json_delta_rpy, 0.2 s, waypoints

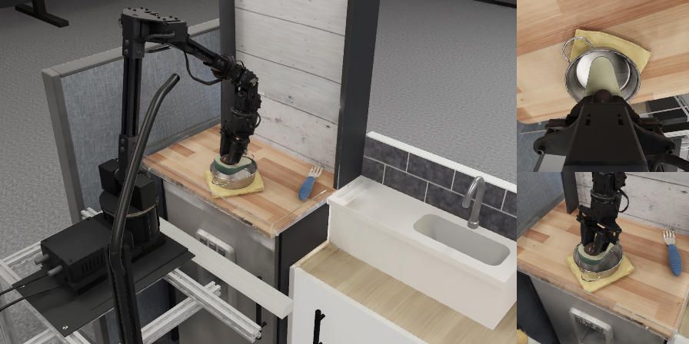R 265 26 70, -23 10 -97, -29 -96 -3, 23. Camera -454 -722 657, 63 58 -52, 68 -73 0

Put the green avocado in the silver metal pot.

{"arm": {"position": {"x": 0.1, "y": -0.1, "z": -11.2}, "rotation": {"roll": -0.1, "pitch": 1.6, "yaw": 0.0}, "grip": 0.00}}
